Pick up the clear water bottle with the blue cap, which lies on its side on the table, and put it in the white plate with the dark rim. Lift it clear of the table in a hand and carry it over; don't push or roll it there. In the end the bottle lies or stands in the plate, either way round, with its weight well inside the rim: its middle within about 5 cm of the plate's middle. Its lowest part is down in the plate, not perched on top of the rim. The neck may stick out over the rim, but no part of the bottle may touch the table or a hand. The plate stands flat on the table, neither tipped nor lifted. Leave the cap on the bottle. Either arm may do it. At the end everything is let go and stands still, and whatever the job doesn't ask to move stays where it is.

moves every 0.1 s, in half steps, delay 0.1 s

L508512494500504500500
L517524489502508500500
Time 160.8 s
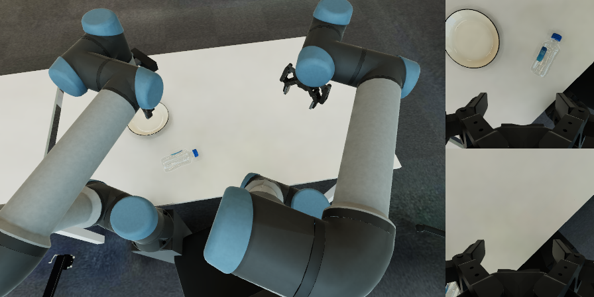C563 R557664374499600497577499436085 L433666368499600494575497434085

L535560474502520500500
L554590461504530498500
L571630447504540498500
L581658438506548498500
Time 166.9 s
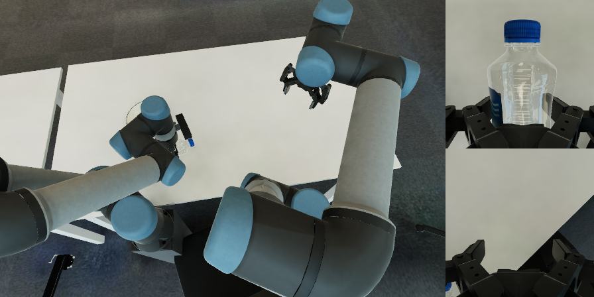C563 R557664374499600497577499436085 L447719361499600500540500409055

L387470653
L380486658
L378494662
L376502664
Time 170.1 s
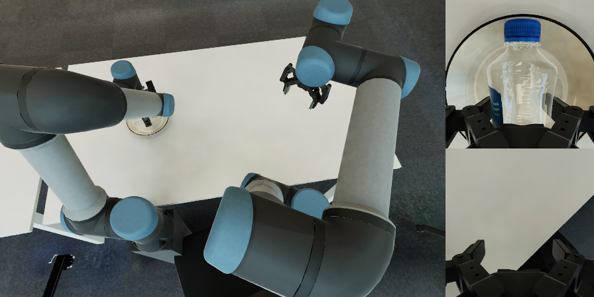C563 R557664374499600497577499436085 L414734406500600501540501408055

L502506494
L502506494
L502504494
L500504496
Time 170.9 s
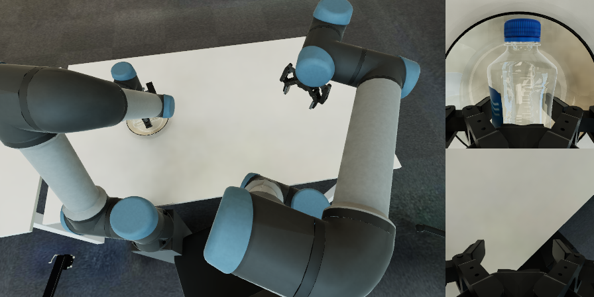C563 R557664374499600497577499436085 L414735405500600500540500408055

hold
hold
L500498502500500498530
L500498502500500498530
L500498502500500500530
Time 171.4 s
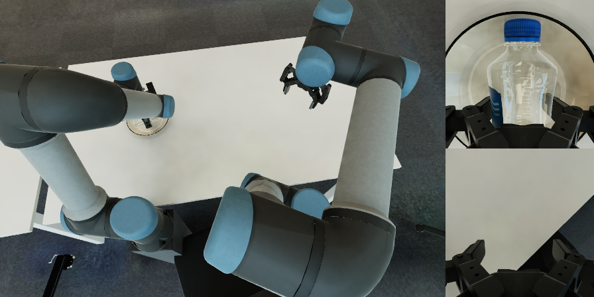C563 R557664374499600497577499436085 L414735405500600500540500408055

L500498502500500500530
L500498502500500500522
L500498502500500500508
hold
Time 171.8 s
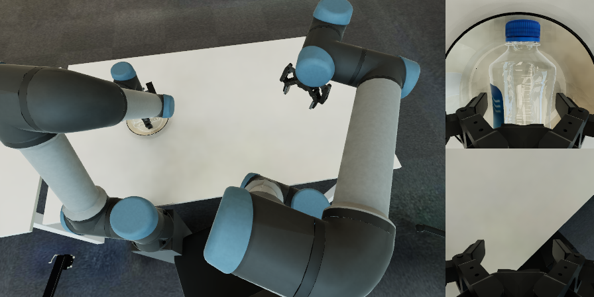C563 R557664374499600497577499436085 L415735405501600500540499409085

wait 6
L500486500
L500472500
L500432500
L500396500
L500366500
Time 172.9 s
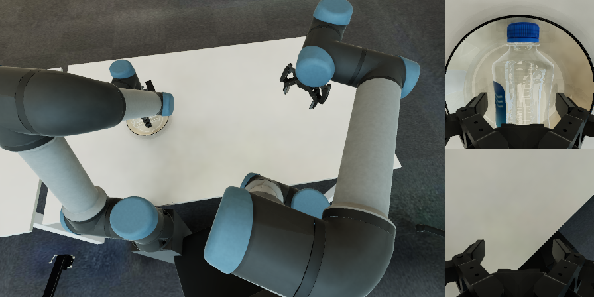C563 R557664374499600497577499436085 L415731405501600500540499409085

L500348500
L500364500
L500386498
L500422498
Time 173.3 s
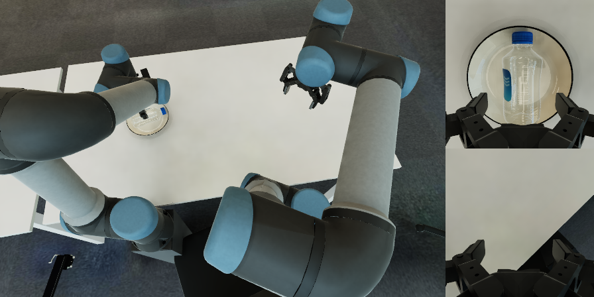C563 R557664374499600497577499436085 L415715405501600500540499409085

L500452498
L500474500
L500488500
L500494500
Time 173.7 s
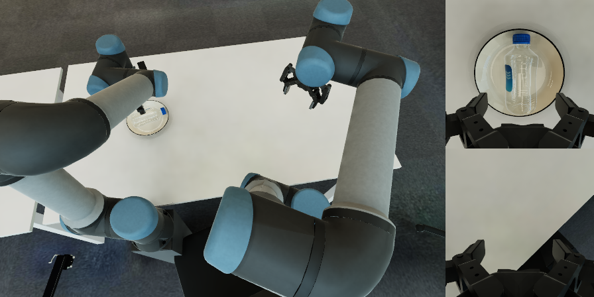C563 R557664374499600497577499436085 L415708405501600500540499409085

hold
hold
hold
hold
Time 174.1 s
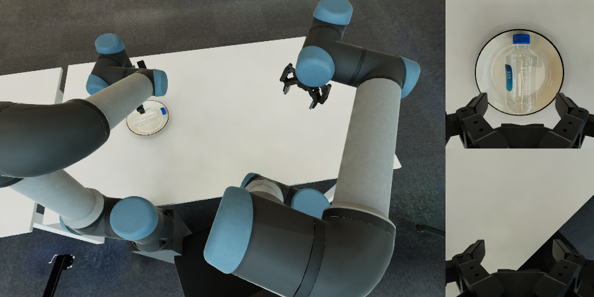C563 R557664374499600497577499436085 L415707405501600500540499409085

hold
hold
hold
hold
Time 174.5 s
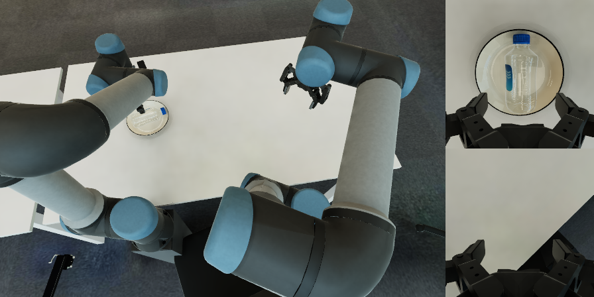C563 R557664374499600497577499436085 L415707405501600500540500409085

hold
hold
hold
hold
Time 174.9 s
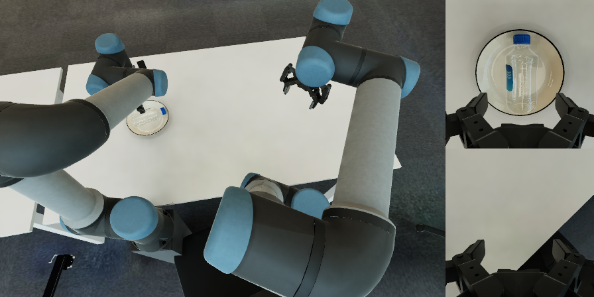C563 R557664374499600497577499436085 L415707405501600500540500409085

hold
hold
hold
hold
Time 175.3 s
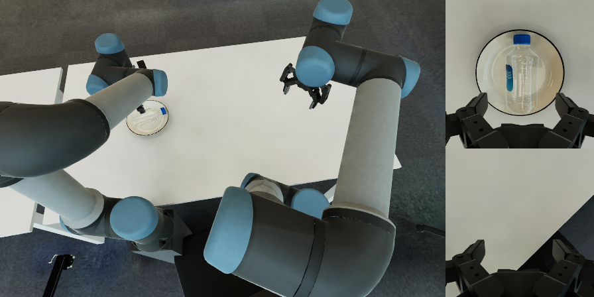C563 R557664374499600497577499436085 L415707405501600500540500408085

done
